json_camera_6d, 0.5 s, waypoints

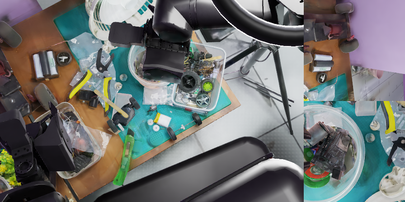R 31 -97 1191, -1 22 98, 15 -96 22, 31. L -284 20 1080, -27 -65 72, 94 -33 6, 105. Camera 1246, 0 -18 -98
{"right": {"position": [0.031, -0.097, 1.191], "rotation": [-0.989, -0.148, 0.019, 0.149, -0.964, 0.219], "gripper": 0.031}, "left": {"position": [-0.284, 0.020, 1.080], "rotation": [-0.198, -0.690, -0.696, 0.943, -0.328, 0.057], "gripper": 0.105}}

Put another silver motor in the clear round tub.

{"right": {"position": [0.030, -0.098, 1.152], "rotation": [-1.000, -0.026, 0.003, 0.027, -0.983, 0.183], "gripper": 0.023}, "left": {"position": [-0.284, 0.020, 1.080], "rotation": [-0.198, -0.690, -0.696, 0.943, -0.328, 0.057], "gripper": 0.105}}
